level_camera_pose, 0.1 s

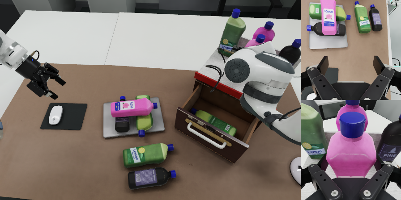R 415 564 663, 52 44 73, 82 -2 -57, 88. L -353 618 510, 62 76 -18, 1 -24 -97, 88. Camera 924, -1 80 60, 100 1 0
R604641416552544573582498443088 L412654378562576482501476403088

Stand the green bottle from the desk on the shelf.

R603645414551545573582498443088
